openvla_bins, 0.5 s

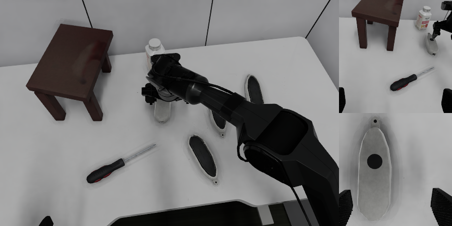R 2 -49 738, 5 16 99, 100 -2 -5, 80. L -245 178 395, 8 -50 86, 99 -3 -11, 100. Camera 693, 0 -52 -86

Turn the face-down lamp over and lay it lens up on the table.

118 122 137 134 125 135 191 128 128 128 128 128 128 255
